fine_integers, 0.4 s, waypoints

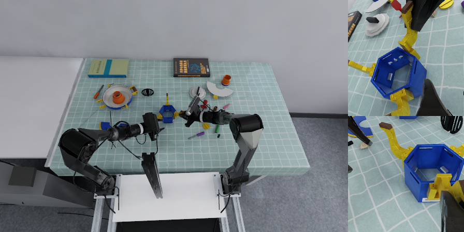R 349 -70 98, 41 77 -49, 88 -47 -1, 9. L 279 45 109, 49 -69 -53, -85 -23 -48, 37. Camera -194 -8 968, 52 -2 -85, -1 -100 2
34876,-6976,9798,-20052,-12009,-11641,892,27852,4494,10872,18592,-18290,14186,3726

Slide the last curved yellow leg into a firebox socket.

34865,-6955,9450,-20045,-12005,-11582,0,27841,4506,10853,18597,-18294,14177,3776
